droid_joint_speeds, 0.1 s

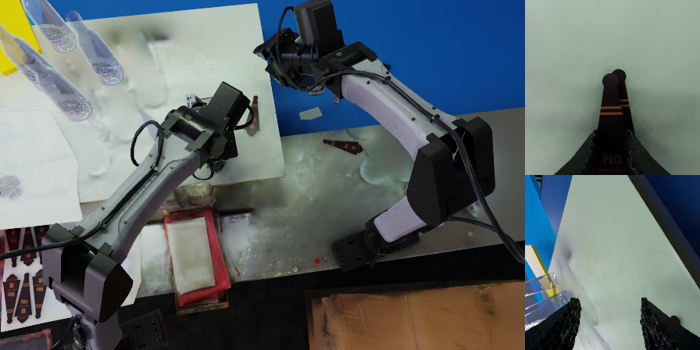R joints 8 93 71 -21 -18 73, 446 -195 185, 65 39 -65, -55 -35 -76, 47. L joints -52 119 106 -63 -13 -41, 315 -24 118, 31 -4 -95, -16 -99 -1, 21. Camera 15 -11 851, 27 -12 -96, -35 -93 2

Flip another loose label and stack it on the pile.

[0.00, 0.00, 0.00, 0.00, 0.00, 0.00, 0.49, 0.00, -0.01, -0.01, 0.01, 0.00, 0.00, 0.84]
